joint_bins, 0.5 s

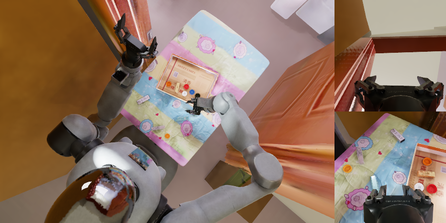R joints 14 67 -90 78 34 0 -49, 392 3 87, -27 42 -87, 83 55 0, 40. L joints 69 -84 -38 -127 -1 -36 1, 376 234 747, 30 -7 95, 8 -99 -10, 102. Camera 200 -11 1329, 8 6 -99, 65 -76 1

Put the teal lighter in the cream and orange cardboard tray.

107 116 152 127 77 160 94 102 128 128 128 128 128 128 128 255
